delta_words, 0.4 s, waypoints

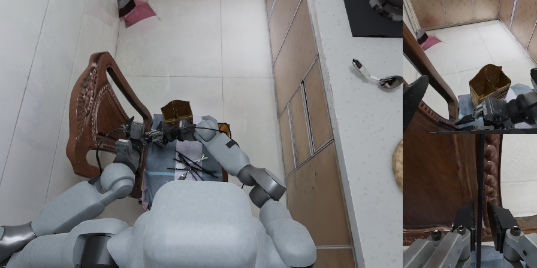R -245 1214 495, -90 41 12, 12 -2 99, 17. L -192 962 458, 16 46 87, 98 1 -18, 100. Camera 1379, 1 92 38, 100 -1 0

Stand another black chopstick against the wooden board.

R right 15 up 10 tipaway 0 open 1 L right 0 tipaway 0
